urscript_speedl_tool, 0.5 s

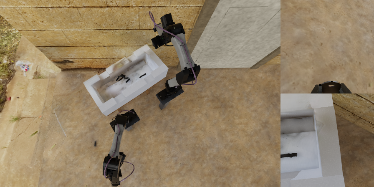R 131 836 654, -22 89 39, 87 -1 50, 87. L -219 1342 -283, -26 50 -83, -91 -40 4, 11. Camera 1585, 0 95 32, 100 0 0

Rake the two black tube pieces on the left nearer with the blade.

speedl(in_tool([0.000, 0.000, 0.000, 0.00, 0.00, 0.00]), a=5) # right
rq_move(6) # right
speedl(in_tool([-0.053, -0.013, -0.071, 0.06, -0.14, -0.03]), a=5) # left
rq_move(255) # left
